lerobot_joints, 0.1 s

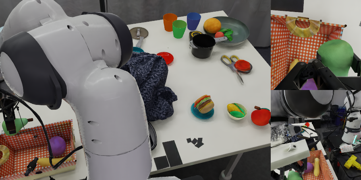R joints 2 22 29 -122 2 140 109, 474 314 148, -13 17 -98, 98 15 -10, 53. Camera -175 33 965, 64 -17 -75, -25 -97 0
{"j1.pos": 1.7, "j2.pos": 21.8, "j3.pos": 28.7, "j4.pos": -122.0, "j5.pos": 2.3, "j6.pos": 140.2, "j7.pos": 108.8, "grip.pos": 60}

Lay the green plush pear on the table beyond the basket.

{"j1.pos": 4.3, "j2.pos": 30.0, "j3.pos": 26.6, "j4.pos": -109.5, "j5.pos": -0.6, "j6.pos": 133.5, "j7.pos": 110.0, "grip.pos": 15}
